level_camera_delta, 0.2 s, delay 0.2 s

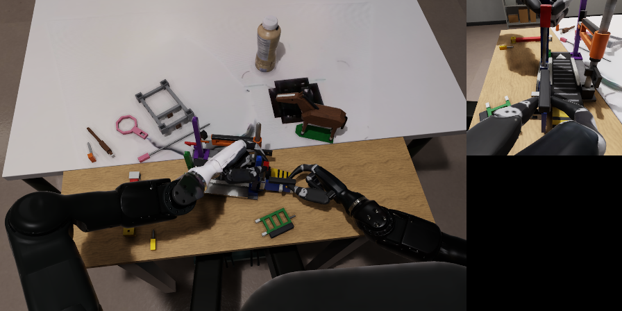R 133 789 320, -94 33 6, 7 2 100, 12, tips -1 98 169, -1 134 177, -14 100 120, -32 100 120, -50 102 118. L 73 704 328, 94 33 -10, 10 3 99, 10, tips -1 105 161, -4 136 172, 7 102 116, 26 106 115, 44 111 111. Camera 872, 0 90 45, 100 0 0

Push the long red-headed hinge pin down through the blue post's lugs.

R500500500500500500488t500500500r500500500 L501506500500501501490i500500500
